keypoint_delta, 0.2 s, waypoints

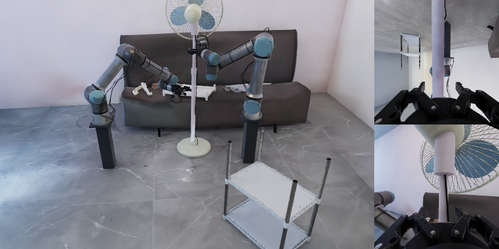R 40 618 2258, -45 0 89, 89 0 45, 88. L 5 996 2305, 80 0 -60, 60 0 80, 87. Camera 1205, -1 49 87, 100 2 0

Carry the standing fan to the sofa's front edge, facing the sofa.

R520499462503500502495500498 L465500526502500504496500496
